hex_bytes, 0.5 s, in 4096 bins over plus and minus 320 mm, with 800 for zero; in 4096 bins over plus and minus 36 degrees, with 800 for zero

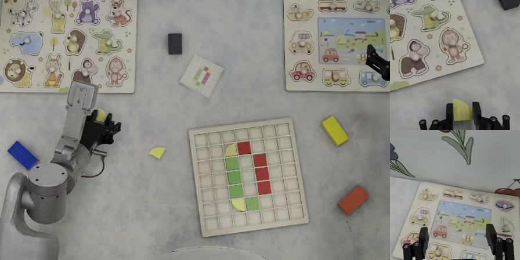R 352 817 304, -20 55 81, 97 1 24, 71. L -192 966 208, 16 74 65, 97 0 -24, 23. Camera 1019, 0 98 19, 100 0 0

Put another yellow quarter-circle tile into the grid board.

800800800800800800000789B347904A680EBD9B9A
